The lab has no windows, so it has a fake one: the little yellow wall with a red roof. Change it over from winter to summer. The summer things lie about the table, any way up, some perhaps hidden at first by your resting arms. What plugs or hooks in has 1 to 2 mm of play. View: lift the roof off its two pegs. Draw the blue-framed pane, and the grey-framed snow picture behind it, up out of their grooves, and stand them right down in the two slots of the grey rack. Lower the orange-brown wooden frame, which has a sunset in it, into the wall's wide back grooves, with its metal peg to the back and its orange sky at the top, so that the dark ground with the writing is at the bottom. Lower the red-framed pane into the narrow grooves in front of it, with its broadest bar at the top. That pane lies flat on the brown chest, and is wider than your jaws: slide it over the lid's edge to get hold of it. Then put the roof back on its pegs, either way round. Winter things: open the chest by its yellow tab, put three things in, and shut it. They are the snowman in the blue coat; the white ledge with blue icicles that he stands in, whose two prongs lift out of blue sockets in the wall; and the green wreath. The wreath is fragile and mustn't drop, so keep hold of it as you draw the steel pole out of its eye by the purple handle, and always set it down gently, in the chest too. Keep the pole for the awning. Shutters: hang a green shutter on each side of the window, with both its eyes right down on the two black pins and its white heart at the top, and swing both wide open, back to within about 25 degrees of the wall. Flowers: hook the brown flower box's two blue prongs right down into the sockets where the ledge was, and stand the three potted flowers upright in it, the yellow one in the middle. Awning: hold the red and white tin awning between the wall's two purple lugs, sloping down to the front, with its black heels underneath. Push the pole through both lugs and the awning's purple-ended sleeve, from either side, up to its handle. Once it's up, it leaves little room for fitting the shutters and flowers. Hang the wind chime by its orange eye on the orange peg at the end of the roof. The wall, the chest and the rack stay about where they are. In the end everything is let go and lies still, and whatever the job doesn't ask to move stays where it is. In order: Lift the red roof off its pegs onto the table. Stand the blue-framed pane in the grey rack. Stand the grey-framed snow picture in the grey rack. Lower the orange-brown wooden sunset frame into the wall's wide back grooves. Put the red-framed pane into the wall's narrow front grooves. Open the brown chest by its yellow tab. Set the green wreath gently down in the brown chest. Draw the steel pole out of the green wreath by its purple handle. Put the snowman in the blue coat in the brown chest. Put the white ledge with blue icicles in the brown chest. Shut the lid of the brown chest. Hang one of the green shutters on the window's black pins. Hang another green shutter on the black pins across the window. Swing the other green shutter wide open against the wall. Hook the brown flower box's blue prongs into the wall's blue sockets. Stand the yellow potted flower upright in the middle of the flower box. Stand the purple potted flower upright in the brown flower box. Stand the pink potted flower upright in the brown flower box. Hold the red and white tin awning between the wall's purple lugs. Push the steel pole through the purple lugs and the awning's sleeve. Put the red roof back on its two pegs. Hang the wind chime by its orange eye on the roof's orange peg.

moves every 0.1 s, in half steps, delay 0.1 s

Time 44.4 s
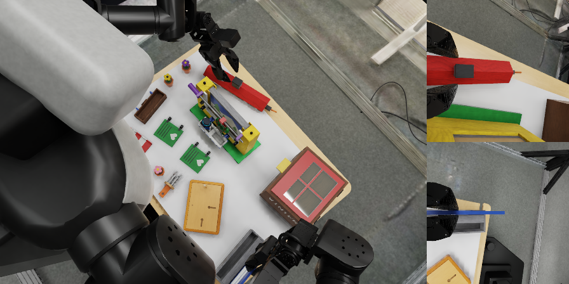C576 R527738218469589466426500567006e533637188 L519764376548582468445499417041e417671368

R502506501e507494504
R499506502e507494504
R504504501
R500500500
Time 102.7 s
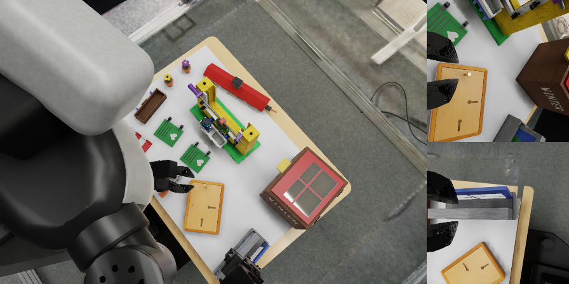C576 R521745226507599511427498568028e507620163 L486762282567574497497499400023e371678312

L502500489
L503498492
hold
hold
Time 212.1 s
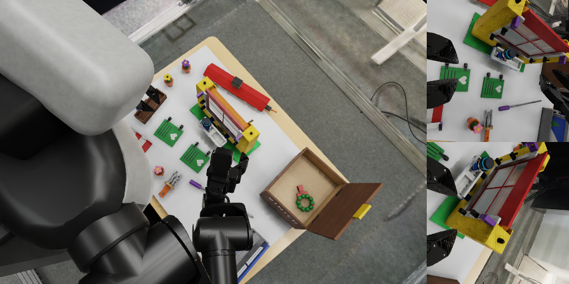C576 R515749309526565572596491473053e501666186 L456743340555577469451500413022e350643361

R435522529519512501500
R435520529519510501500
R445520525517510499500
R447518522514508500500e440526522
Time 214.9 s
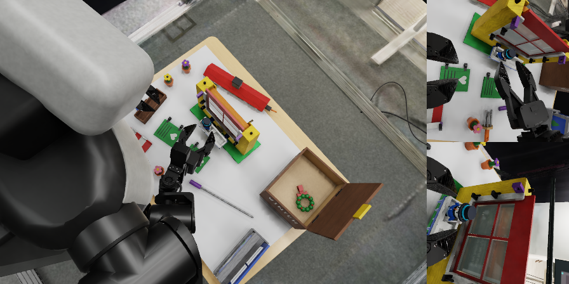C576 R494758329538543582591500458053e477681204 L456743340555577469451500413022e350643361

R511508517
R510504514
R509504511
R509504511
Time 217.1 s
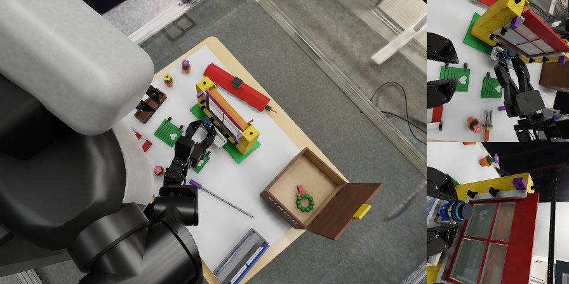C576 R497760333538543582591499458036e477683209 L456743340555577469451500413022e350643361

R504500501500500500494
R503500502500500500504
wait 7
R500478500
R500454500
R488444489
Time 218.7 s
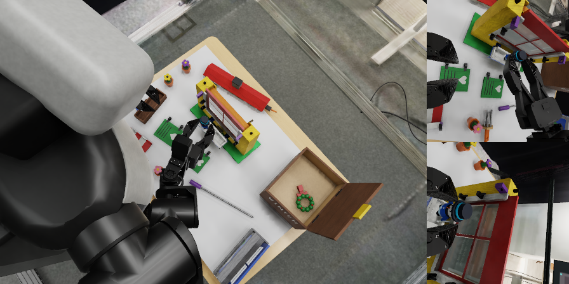C576 R496749329536547581591501459035e480679199 L456743340555577469451500413022e350643361

R531480443486494517500
R532480456489496512500
R528480458488494514500
R528482447483492518500e535464458
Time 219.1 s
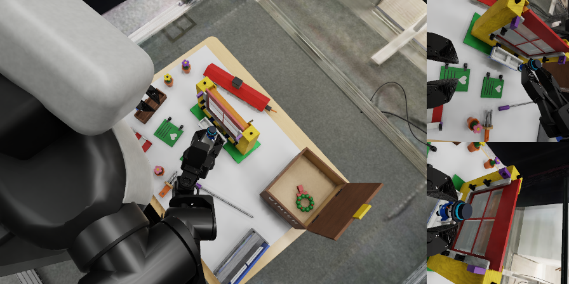C576 R501747319525559577593508463035e488673190 L456743340555577469451500413022e350643361

R539480449487494513500e533464462
R536478450487494513500
R536484442482492517500
R539480449486494514500
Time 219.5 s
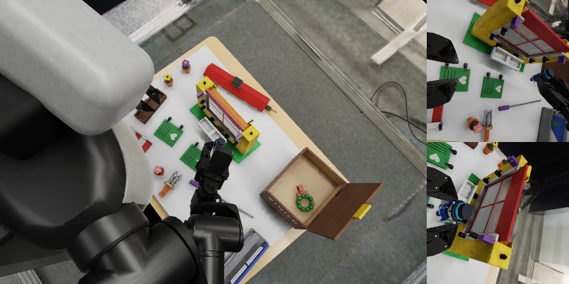C576 R508745307513571569593515466035e497665184 L456743340555577469451500413022e350643361

R547478455485494512500
R548482453484492513500
R552480462486494510500
R555484465483494511500e539482507
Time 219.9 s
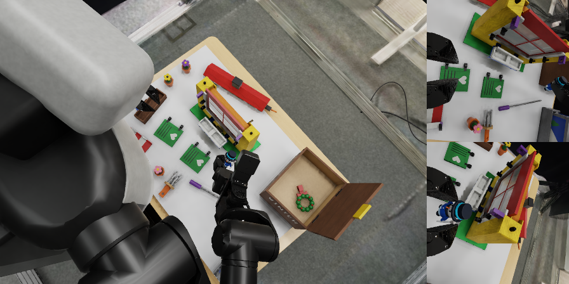C576 R516742297502580560592522468036e508659182 L456743340555577469451500413022e350643361

R562488465481492514500e545488518
R565488474484496509500
R569490479484496509500
R566492477482492512500
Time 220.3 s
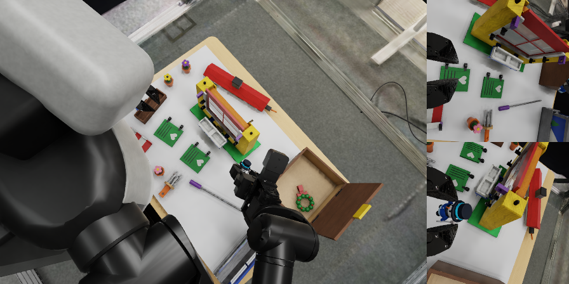C576 R526741289489587548591528470036e517656186 L456743340555577469451500413022e350643361

R573492481484494509500
R567494482483494511500
R568496478479494513500
R567494487484494509500
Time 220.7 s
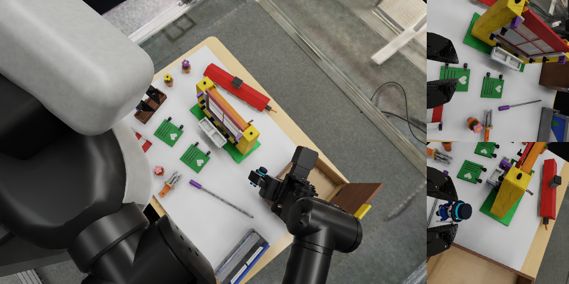C576 R539740284478591534590533470036e528654196 L456743340555577469451500413022e350643361

R565494486484494509500
R564498476478492512500
R560496482482494509500e555458558
R551506488486496507500e545460552
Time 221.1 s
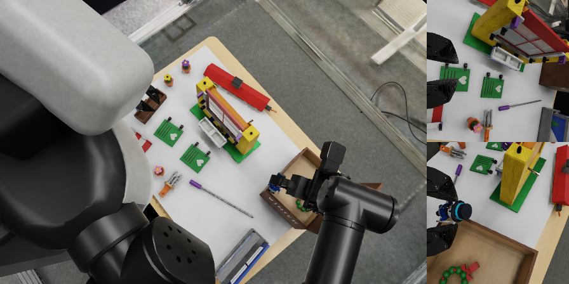C576 R551739280469592522588537470036e538650208 L456743340555577469451500413022e350643361

R550518478484494506500
R533540486489496502500
R515554496494498501500
R500558493
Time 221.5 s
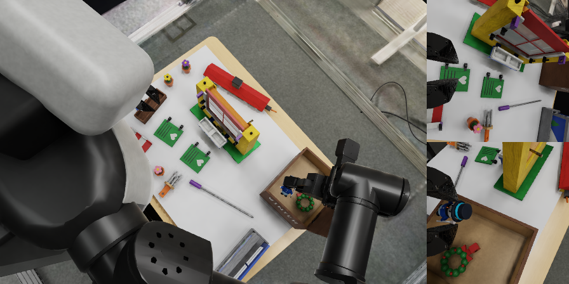C576 R558746278465593515587537469036e543647216 L456743340555577469451500413022e350643361

R499550494
R496540495
R490530493
R490526493
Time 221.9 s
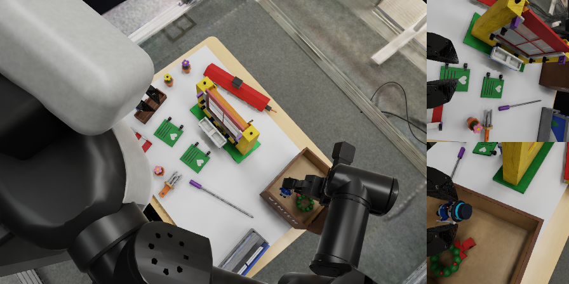C576 R559753278466593514588537469036e542649220 L456743340555577469451500413022e350643361

R492526494
R491526492
R493522493
R493522493
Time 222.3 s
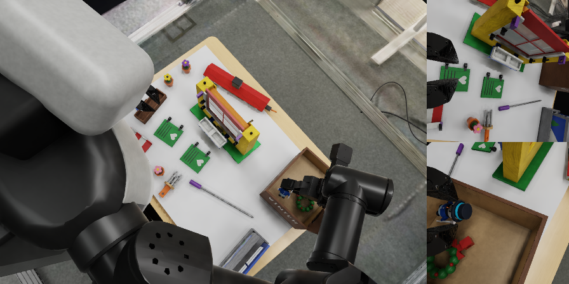C576 R559757278466593514588537469036e541651221 L456743340555577469451500413022e350643361

R492518494
R490518493
R492518494
R492514494
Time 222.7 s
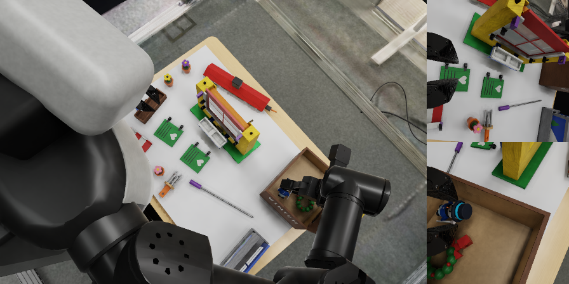C576 R559759278466593515588537469036e541651222 L456743340555577469451500413022e350643361

R492510494
R493508496
R494506494
R492506494
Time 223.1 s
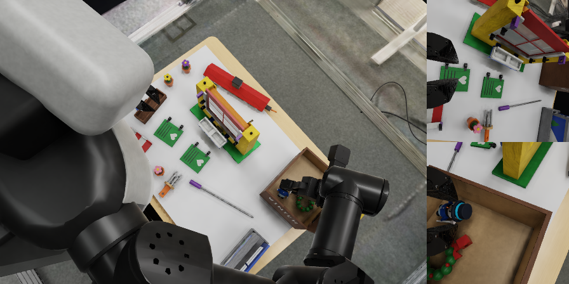C576 R559760278466593514587537469036e541652222 L456743340555577469451500413022e350643361

R493506496
R494506494
R494506494
R493506496
R494506494
R494506494
R494506494
R494506494
R494506494
R493504496
R497502498
hold
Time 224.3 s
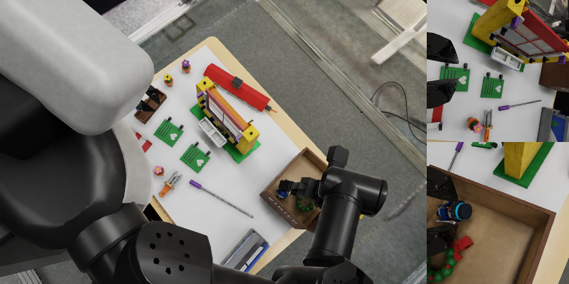C576 R558760277465593514587538469036e541652222 L456743340555577469451500413022e350643361

hold
hold
R498500499500500500518
R500500500500500500518
R501500498500500500514
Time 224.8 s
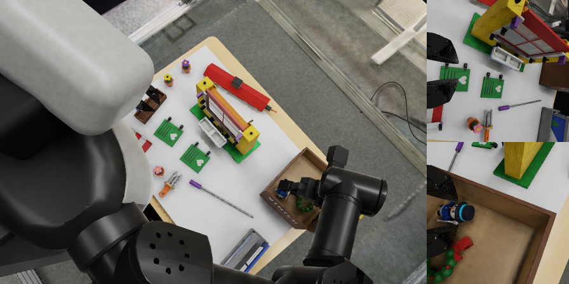C576 R558760277465593514587538469048e541652222 L456743340555577469451500413022e350643361

R501500498500500500506
hold
hold
hold
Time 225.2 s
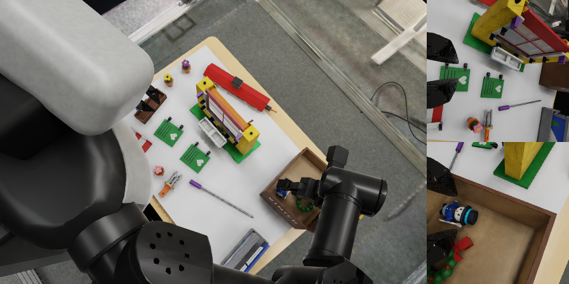C576 R558760277465593514587538469053e541651221 L456743340555577469451500413022e350643361

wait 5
R506478494
R514454490
R517434497505502496479
R511424505509504494479
R498424503511508491484
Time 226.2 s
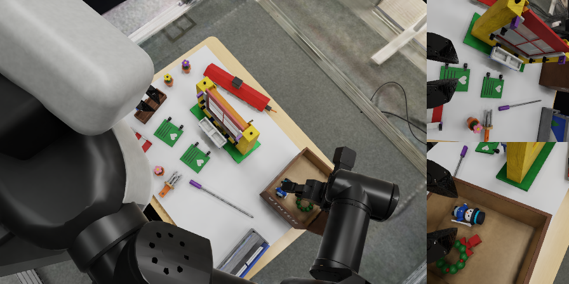C576 R561749275467593516587537468038e541648214 L456743340555577469451500413022e350643361

R483428503514510490494
R468450512517512489500
R459472521515514488500
R445498528515514488500
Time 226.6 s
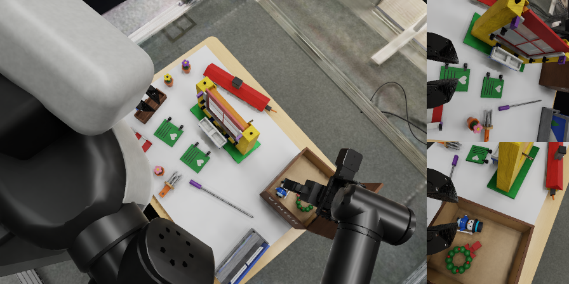C576 R555738278477593529587532463032e537645201 L456743340555577469451500413022e350643361

R441512535516514487500
R441518523511510491500e469506460
R441518523511510491500e470504466
R442520529512512486500
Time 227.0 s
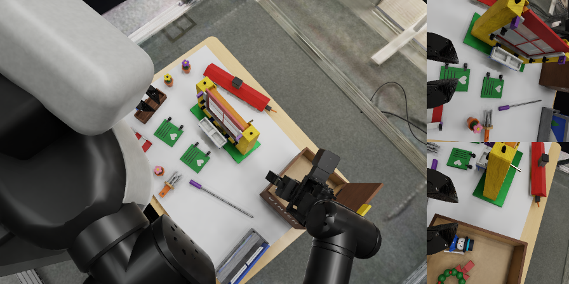C576 R547740285491591541587527458032e530648192 L456743340555577469451500413022e350643361

R432522527511512491500
R432520529511512491500
R431520535512512486500
R432520534512512489500
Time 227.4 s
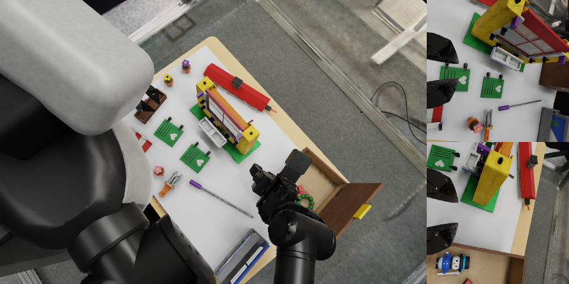C576 R537744292507587549585521451032e522652187 L456743340555577469451500413022e350643361

R427522533511512491500
R431522535512512486500
R426518535511512488500
R428520532509512489500
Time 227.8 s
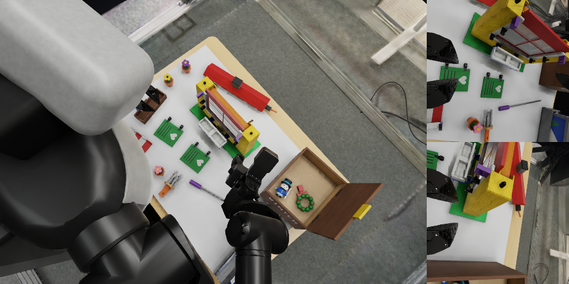C576 R525748299521581554582515445032e510661187 L456743340555577469451500413022e350643361

R430520537511514488500
R433522532508512488500e417550517
R431522531508512488500e413548522
R437522533508516484500
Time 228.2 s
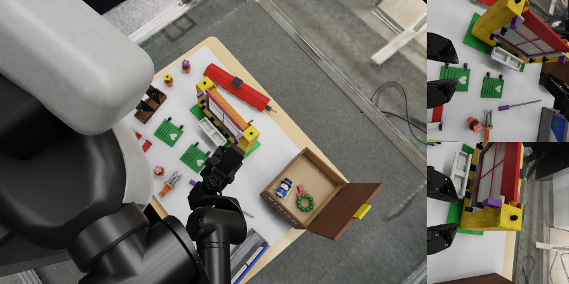C576 R515751307537573557578510438032e495671190 L456743340555577469451500413022e350643361

R432524529506514487500
R434524530505512489500
R445520528506512487500
R447520525504510491500
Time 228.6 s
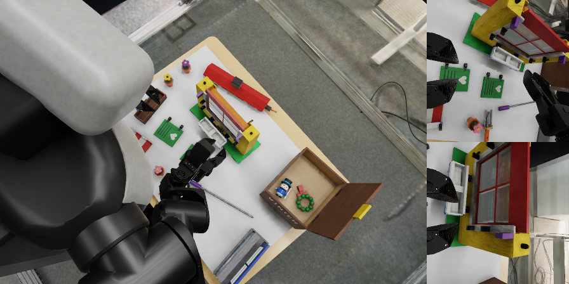C576 R504754314550565557572505431032e481678197 L456743340555577469451500413022e350643361

R457518517503508492500
R476508511502504497500
R479510506499504497500
R483506511502506494500
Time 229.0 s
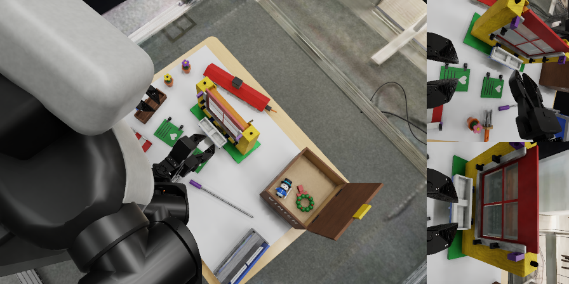C576 R499757317556561556569502428032e474680202 L456743340555577469451500413022e350643361

R478508512502504497500
R483508508499504497500
R486506507501504496500
R484502509
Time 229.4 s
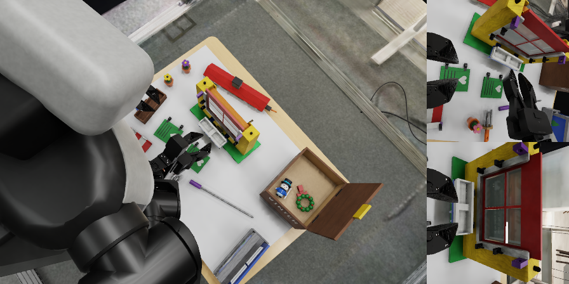C576 R495758319560558555567501426032e470682206 L456743340555577469451500413022e350643361

R487506506501504498500
R490502508502504497500
R492504504
hold
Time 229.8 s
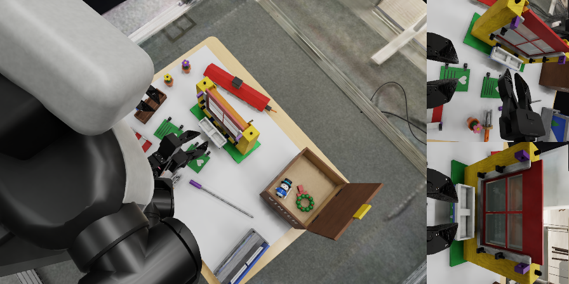C576 R493759320561557555567500425032e468682208 L456743340555577469451500413022e350643361

hold
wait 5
R516510513502502497500
R525520524503502495500
R528522526
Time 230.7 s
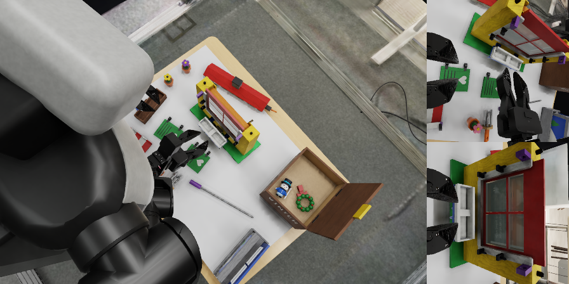C576 R495761322563555555566500424032e468683211 L456743340555577469451500413022e350643361

R526518519502500497500
R521514516
R516512513e526508519
R514508512e529506517
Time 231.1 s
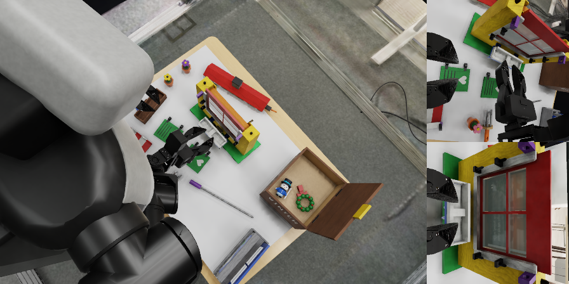C576 R499764325564554555565501424032e469684216 L456743340555577469451500413022e350643361

R514506512
R508506506
R507504507
R508506510
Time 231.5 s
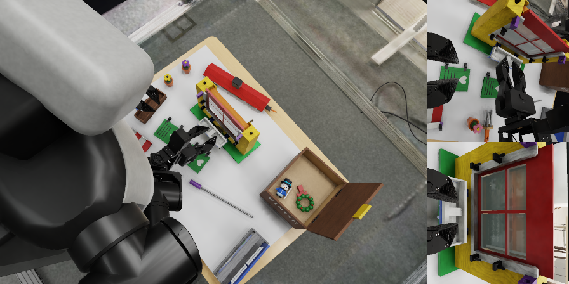C576 R501765327564554555565500424032e472685218 L456743340555577469451500413022e350643361

R511506509e520504513
R508504506500500500491e519502511
R503502502498498499491
R501502498500500500493
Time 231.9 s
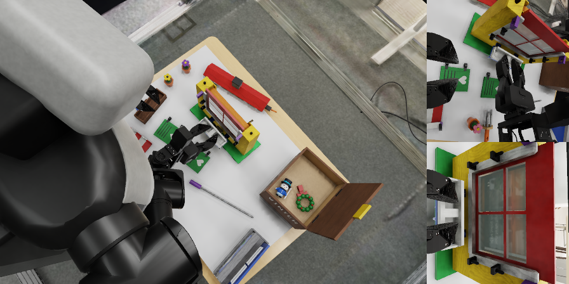C576 R502766328564554555565500424026e474686220 L456743340555577469451500413022e350643361

hold
hold
hold
hold
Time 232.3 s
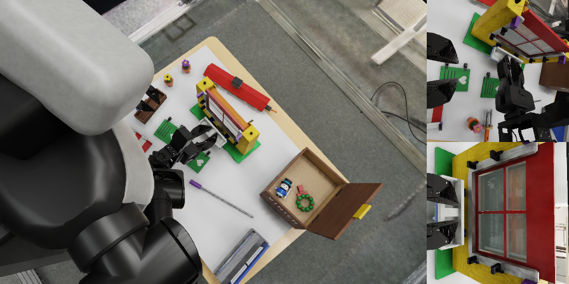C576 R502766328564554555565501424024e474686220 L456743340555577469451500413022e350643361

R500500500500498500477
R500500500500498500477
R500500500498500499485
R500502500498500499487
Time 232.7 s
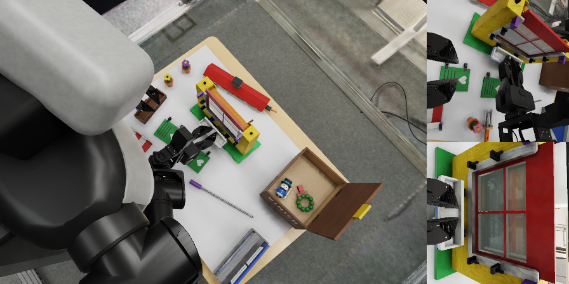C576 R502766328564554555565501424014e474686220 L456743340555577469451500413022e350643361

R500502500500500500487
R500500500500500500487
hold
hold
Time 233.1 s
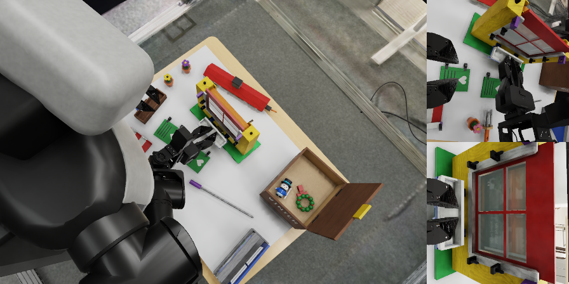C576 R502766328564554555565500424014e475686219 L456743340555577469451500413022e350643361

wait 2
R500488500
R500474500
R498464499
R495462497
R482462483
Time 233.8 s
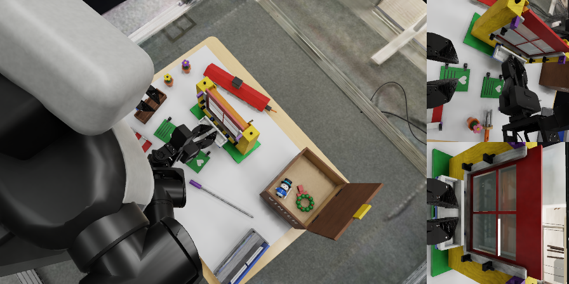C576 R502760328564554555565500424014e476685216 L456743340555577469451500413022e350643361

R471464468
R482462452
R499456444
R519446428501498503490
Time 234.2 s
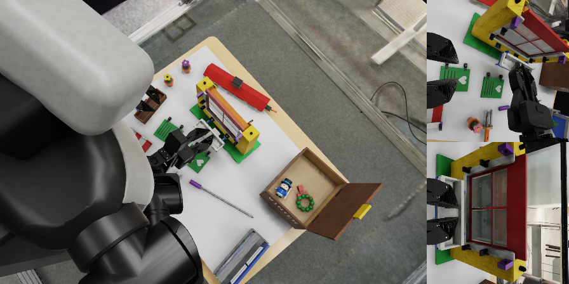C576 R500752319564554555566500425014e479681206 L456743340555577469451500413022e350643361

R528440418e548456410
R539438416500498500490
R540438418
R547452433
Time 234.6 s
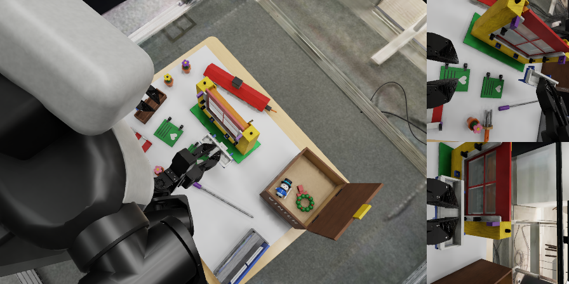C576 R507740303562554556567500426014e489672190 L456743340555577469451500413022e350643361

R548464450499498502490
R550470457
R531480475e513470473
R535486480e510474478
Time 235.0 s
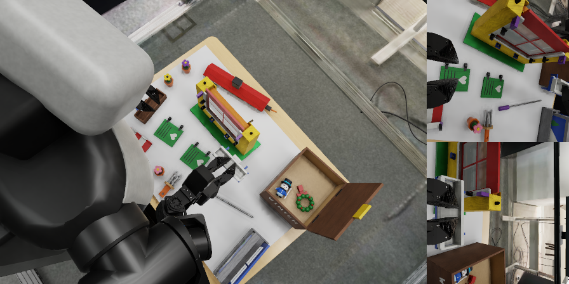C576 R517734294561555557568500427014e498662181 L456743340555577469451500413022e350643361

R550488476
R569484472
R542488484
R543492490500498500490
